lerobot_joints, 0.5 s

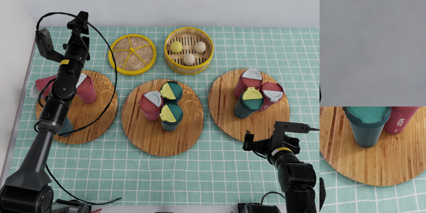R joints -5 46 -41 -1 49 1, 229 -316 222, 67 -10 -74, -9 -99 5, 99. L joints -10 87 -79 -59 -3 -18, 495 241 398, 99 -10 -4, 2 -24 97, 99. Camera 6 1 969, 39 2 -92, 2 -100 -1
{"right_j1.pos": -4.9, "right_j2.pos": 45.9, "right_j3.pos": -41.1, "right_j4.pos": -1.0, "right_j5.pos": 49.0, "right_j6.pos": 1.2, "right_grip.pos": 99, "left_j1.pos": -10.2, "left_j2.pos": 87.4, "left_j3.pos": -78.8, "left_j4.pos": -58.9, "left_j5.pos": -2.7, "left_j6.pos": -17.9, "left_grip.pos": 99}

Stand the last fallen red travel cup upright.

{"right_j1.pos": -4.9, "right_j2.pos": 45.9, "right_j3.pos": -41.1, "right_j4.pos": -1.0, "right_j5.pos": 49.0, "right_j6.pos": 1.2, "right_grip.pos": 100, "left_j1.pos": 2.2, "left_j2.pos": 93.9, "left_j3.pos": -90.6, "left_j4.pos": -28.4, "left_j5.pos": 25.2, "left_j6.pos": -60.3, "left_grip.pos": 100}
